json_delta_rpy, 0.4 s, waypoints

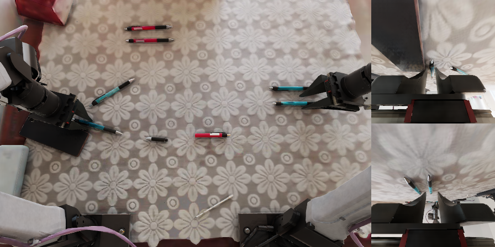R 311 -323 30, -6 33 -94, -100 0 6, 33. L 260 261 12, -6 -13 -99, 95 -30 -2, 23. Camera 85 -1 609, 28 -1 -96, -1 -100 0

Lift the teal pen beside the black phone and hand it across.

{"right": {"position": {"x": 12.6, "y": -2.8, "z": 21.3}, "rotation": {"roll": -0.7, "pitch": -2.8, "yaw": -0.5}, "grip": 0.39}, "left": {"position": {"x": 2.5, "y": -1.9, "z": -0.2}, "rotation": {"roll": -0.1, "pitch": 0.0, "yaw": 0.7}}}
